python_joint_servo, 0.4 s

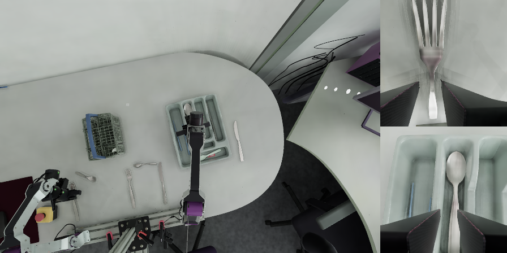R joints -14 117 91 -44 -7 -19, 454 -386 97, 34 4 -94, 11 -99 0, 23. L joints 3 108 56 -63 -1 4, 199 310 19, -42 -1 -91, -1 -100 1, 25. Camera 348 -358 1094, 10 -2 -99, -20 -98 0
right.servo_j([-0.245, 2.043, 1.580, -0.768, -0.127, -0.330])
right.gripper.move(0.023)
left.servo_j([0.050, 1.884, 0.980, -1.105, -0.018, 0.076])
left.gripper.move(0.025)

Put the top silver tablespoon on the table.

right.servo_j([-0.254, 2.072, 1.606, -0.763, -0.125, -0.333])
right.gripper.move(0.022)
left.servo_j([0.060, 1.799, 1.088, -1.283, -0.030, 0.079])
left.gripper.move(0.026)
